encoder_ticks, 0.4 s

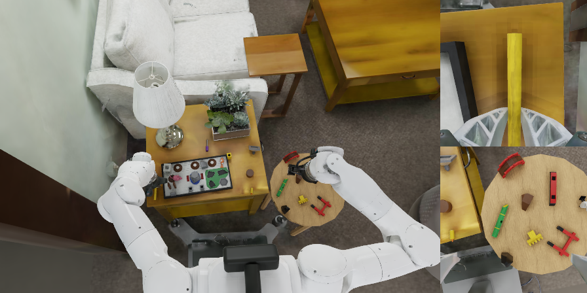R joints -42 -11 47 -125 167 37 -89, 350 -297 316, 20 -5 -98, -24 -97 0, 108. L joints 3 -56 66 -58 44 -36 2, 446 356 25, 0 1 -100, 4 100 1, 10. Camera 17 59 1433, 40 -2 -92, -7 -100 -1
1571,1924,2588,629,3947,2471,1033,108,2081,1413,2793,1388,2546,1634,2068,10

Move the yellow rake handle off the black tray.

1571,1924,2588,629,3947,2471,1033,108,2091,1407,2791,1398,2543,1636,2072,0
